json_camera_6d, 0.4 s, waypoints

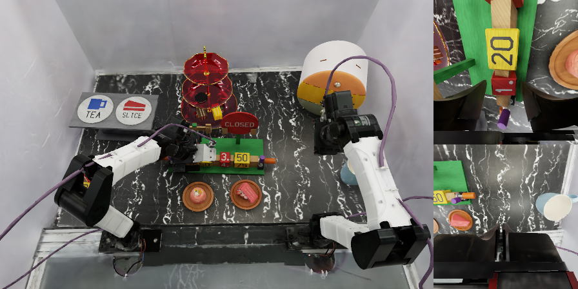R 310 16 839, 7 6 100, 100 7 -7, 5. L -104 50 1002, 43 23 87, -1 97 -25, 66. Camera 940, -2 -51 -86
{"right": {"position": [0.310, 0.016, 0.839], "rotation": [0.072, -0.996, 0.060, 0.995, 0.068, -0.070], "gripper": 0.005}, "left": {"position": [-0.104, 0.050, 1.002], "rotation": [0.903, -0.095, -0.420, -0.014, 0.968, -0.249], "gripper": 0.066}}

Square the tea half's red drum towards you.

{"right": {"position": [0.310, 0.016, 0.840], "rotation": [0.071, -0.996, 0.061, 0.995, 0.067, -0.071], "gripper": 0.004}, "left": {"position": [-0.104, 0.053, 1.009], "rotation": [0.907, -0.098, -0.410, -0.017, 0.963, -0.269], "gripper": 0.048}}
